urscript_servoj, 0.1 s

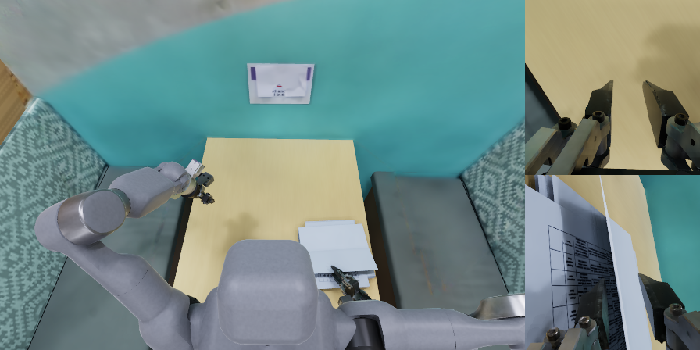R joints -70 -10 -47 124 -28 -10 58, 249 -242 62, 77 55 -32, 36 3 93, 29. L joints -96 -66 148 -111 -125 22 19, 470 240 197, 28 -21 -94, -57 -82 1, 25. Camera -83 -5 1198, 56 4 -83, 4 -100 -2
servoj([-1.2191, -0.1717, -0.8271, 2.1709, -0.4964, -0.1813, 1.0135]) # right
rq_move(171) # right
servoj([-1.6763, -1.1566, 2.5803, -1.9364, -2.1819, 0.3810, 0.3246]) # left
rq_move(183) # left

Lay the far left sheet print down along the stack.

servoj([-1.2224, -0.1775, -0.8301, 2.1748, -0.4951, -0.1803, 1.0083]) # right
rq_move(168) # right
rq_move(179) # left
